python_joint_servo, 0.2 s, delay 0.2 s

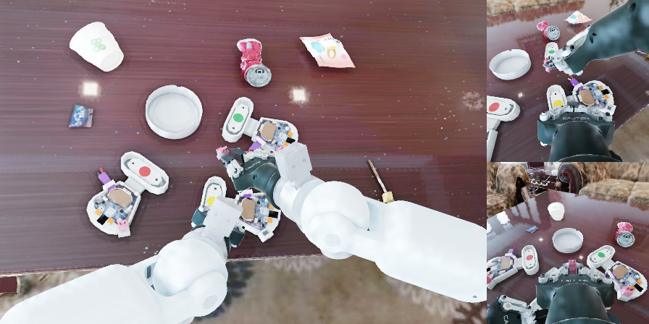R joints -15 58 -46 100 74 -25 39, 541 47 76, 66 38 -65, 49 -87 -1, 16. L joints 21 -44 50 -111 -73 24 -39, 452 38 21, 58 -35 -74, -51 -86 0, 0. Camera 156 200 866, 41 -21 -89, -10 -98 19
right.servo_j([-0.267, 1.011, -0.807, 1.745, 1.285, -0.437, 0.679])
right.gripper.move(0.016)
left.servo_j([0.372, -0.761, 0.870, -1.930, -1.282, 0.425, -0.686])
left.gripper.move(0.000)

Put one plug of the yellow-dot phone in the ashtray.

right.servo_j([-0.204, 1.130, -0.808, 1.547, 1.259, -0.420, 0.595])
right.gripper.move(0.000)
